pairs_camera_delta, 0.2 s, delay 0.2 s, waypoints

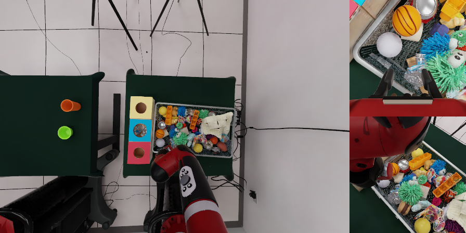R -51 187 906, 5 -19 98, 79 -60 -15, 42. Camera 1036, 2 0 -100

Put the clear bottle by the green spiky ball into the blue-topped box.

position x=+3 y=-6 z=+9 rotation rx=-1.1 ry=+4.9 rz=+5.0 grip=+1
